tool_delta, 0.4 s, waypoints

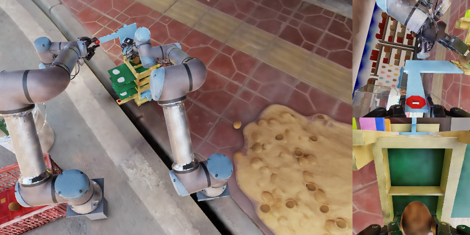R -182 1141 1119, -23 91 34, -84 0 -55, 45. L -381 978 1069, 67 4 74, 10 98 -14, 33. Camera 1546, 5 85 52, 100 -6 0

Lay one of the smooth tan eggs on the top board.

R506500512500500500460 L499502500500500500467
